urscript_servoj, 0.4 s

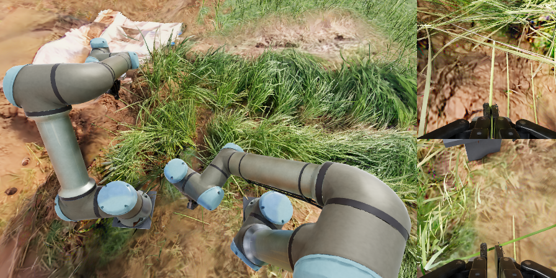R joints 146 -100 142 -120 -95 -18, 49 -7 222, -7 -23 -97, -96 27 0, 12. L joints 98 -52 84 -109 -87 -74, 602 518 197, -24 3 -97, -96 12 24, 4. Camera -152 -41 1142, 48 1 -88, 6 -100 1
servoj([2.5486, -1.7407, 2.4803, -2.0922, -1.6565, -0.3057]) # right
rq_move(221) # right
servoj([1.7176, -0.9117, 1.4622, -1.9036, -1.5108, -1.2948]) # left
rq_move(244) # left

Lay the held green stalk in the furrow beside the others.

servoj([2.5526, -1.7330, 2.4828, -2.1026, -1.6556, -0.3018]) # right
rq_move(220) # right
servoj([1.7191, -0.8933, 1.4581, -1.9104, -1.5108, -1.2981]) # left
rq_move(255) # left
